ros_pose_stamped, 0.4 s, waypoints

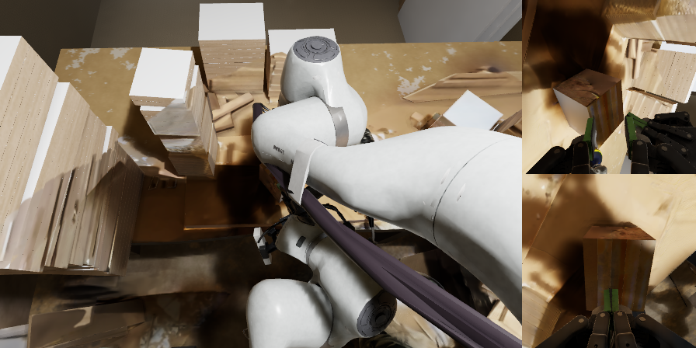R 544 -129 151, -2 1 -100, -78 -63 1, 2. L 436 -111 171, 73 25 -63, 56 30 77, 37. Camera 217 -28 822, 38 -4 -92, -5 -100 2
right_pose: {position: {x: 0.5443, y: -0.1291, z: 0.1511}, orientation: {x: -0.903, y: 0.430, z: 0.009, w: 0.001}}
right_gripper: {position: 0.0018}
left_pose: {position: {x: 0.4362, y: -0.1111, z: 0.1710}, orientation: {x: 0.485, y: 0.762, z: 0.335, w: 0.267}}
left_gripper: {position: 0.0366}

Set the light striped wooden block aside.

right_pose: {position: {x: 0.5496, y: -0.1285, z: 0.1271}, orientation: {x: -0.888, y: 0.460, z: -0.001, w: -0.001}}
right_gripper: {position: 0.0008}
left_pose: {position: {x: 0.4908, y: -0.1689, z: 0.1158}, orientation: {x: 0.446, y: 0.759, z: 0.371, w: 0.295}}
left_gripper: {position: 0.0303}
